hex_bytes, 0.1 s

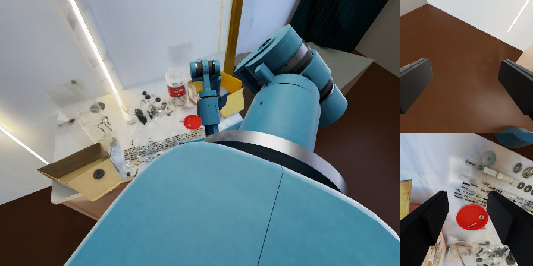R 54 710 594, -1 100 3, -76 1 -65, 42. L -664 797 -205, -67 67 32, 45 3 89, 72. Base. Head -63 54. Camera 841, 0 81 58, 100 0 0

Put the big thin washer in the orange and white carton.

8D48BC8D07DD81F9996FC800800800800800800000800800800800800
